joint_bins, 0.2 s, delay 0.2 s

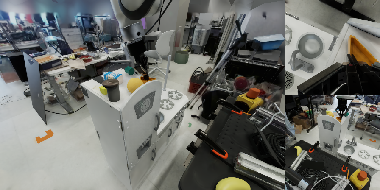R joints -7 49 26 -75 -25 101 -7, 654 100 126, -27 -16 -95, -50 86 0, 2. Camera 312 462 367, 59 -58 -57, -70 -71 0

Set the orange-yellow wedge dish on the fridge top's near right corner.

128 128 128 128 128 128 128 69
